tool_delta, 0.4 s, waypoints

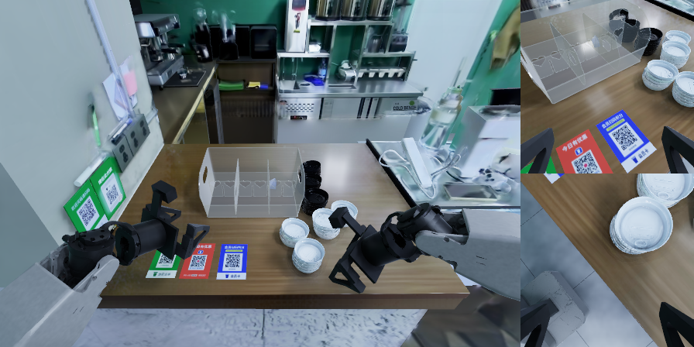R 184 494 348, -40 86 31, 64 2 77, 89. L -158 427 410, 52 42 74, 82 0 -57, 89. Base. Camera 635, 0 58 81, 100 0 0

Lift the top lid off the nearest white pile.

R500500500500500500500 L500500500500500500499 B519501500
